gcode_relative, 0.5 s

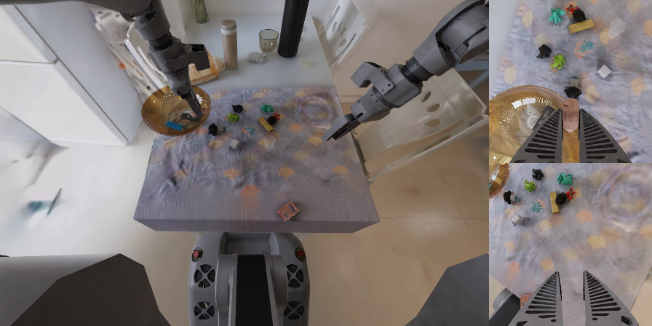R 435 -253 141, 3 34 -94, 40 -86 -31, 43. L 560 184 131, 6 -16 -99, -96 -29 -1, 29. Base. Head 0 60. Camera 50 26 633, 51 -1 -86, 0 -100 0

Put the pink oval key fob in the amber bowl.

T1 G91 G1 X0.0 Y0.0 Z0.0 A0.0 B0.0 C0.0 S44.2
T2 G91 G1 X54.6 Y125.2 Z-43.2 A0.0 B0.5 C18.5 S22.8
